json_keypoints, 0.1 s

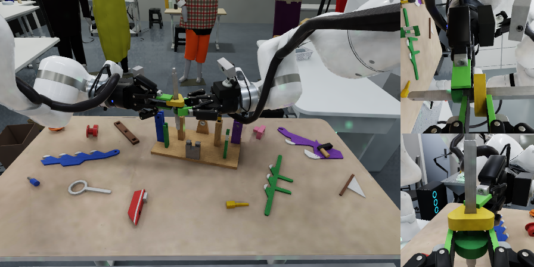R 468 45 234, -27 96 0, 96 27 3, 40. L 465 79 252, -26 -97 0, -1 0 100, 23. Camera -75 5 557, 79 -3 -61, -2 -100 2
{"right": {"points": [499.8, -71.0, 233.5, 438.6, 36.5, 232.8, 496.6, 52.6, 234.6]}, "left": {"points": [495.9, 194.6, 252.5, 464.8, 78.7, 273.3, 465.2, 78.7, 230.8]}}

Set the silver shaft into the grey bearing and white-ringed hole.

{"right": {"points": [498.6, -71.2, 231.7, 457.0, 41.8, 231.1, 476.5, 47.2, 231.7]}, "left": {"points": [496.2, 195.4, 251.0, 465.0, 79.4, 275.1, 465.5, 79.4, 226.1]}}
